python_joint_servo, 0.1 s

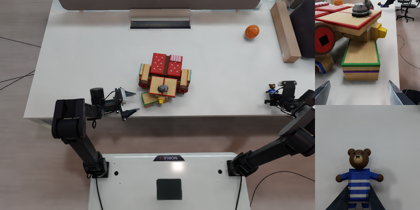R joints -47 102 55 -8 -33 -38, 345 -543 36, 71 1 -71, 2 -100 1, 28. L joints 3 105 33 24 71 48, 314 157 41, 26 -93 -26, -96 -27 0, 82. Camera -42 57 907, 36 -1 -93, -1 -100 1
right.servo_j([-0.821, 1.776, 0.961, -0.135, -0.568, -0.662])
right.gripper.move(0.028)
left.servo_j([0.045, 1.829, 0.579, 0.416, 1.237, 0.841])
left.gripper.move(0.082)

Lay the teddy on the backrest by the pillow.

right.servo_j([-0.742, 1.687, 0.923, -0.155, -0.529, -0.589])
right.gripper.move(0.000)
left.gripper.move(0.083)
